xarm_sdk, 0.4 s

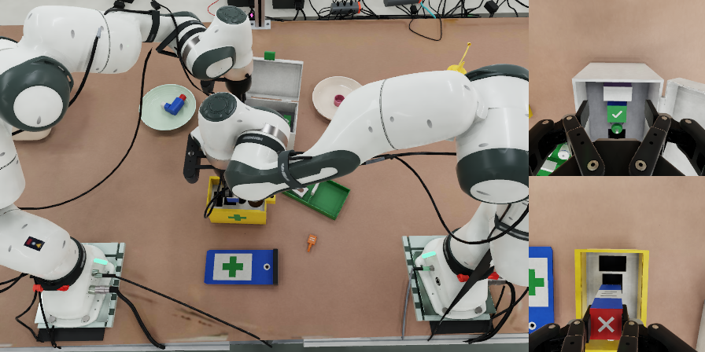R 180 89 176, 0 3 -100, 100 -6 0, 33. L 457 64 144, 0 0 -100, 99 -13 0, 74. Camera -231 7 1070, 44 -1 -90, -3 -100 0
right.set_servo_cartesian([180.0, 89.4, 176.1, 179.8, -1.5, 86.8])
right.set_gripper_position(315)
left.set_servo_cartesian([456.7, 64.4, 143.5, 179.9, 0.1, 82.4])
left.set_gripper_position(708)

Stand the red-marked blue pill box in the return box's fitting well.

right.set_servo_cartesian([181.7, 98.6, 164.9, 180.5, -2.6, 86.8])
right.set_gripper_position(0)
left.set_servo_cartesian([456.8, 64.3, 143.6, 179.9, 0.1, 82.4])
